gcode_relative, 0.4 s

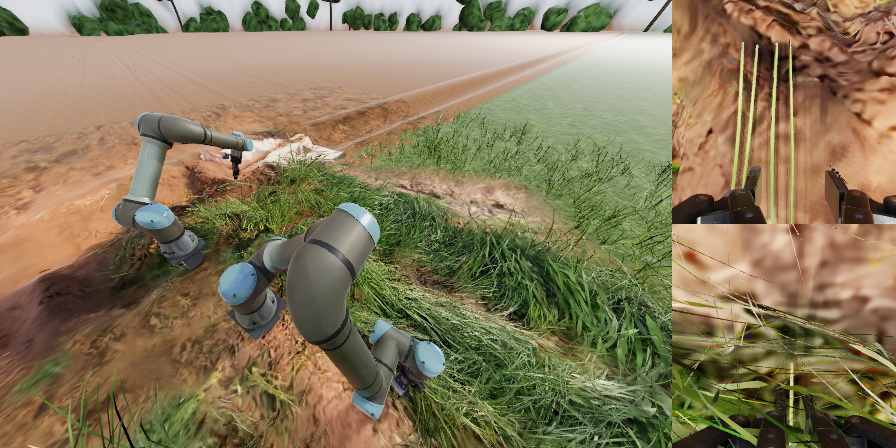R 149 -849 37, 0 0 -100, 33 95 0, 13. L 586 667 153, -35 16 -92, 42 91 0, 49. Camera -82 -706 969, 58 39 -71, 55 -83 0

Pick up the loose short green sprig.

T1 G91 G1 X0.1 Y0.2 Z-3.9 A0.0 B0.0 C0.0 S13.0
T2 G91 G1 X0.0 Y0.0 Z0.0 A0.0 B0.0 C0.0 S50.2
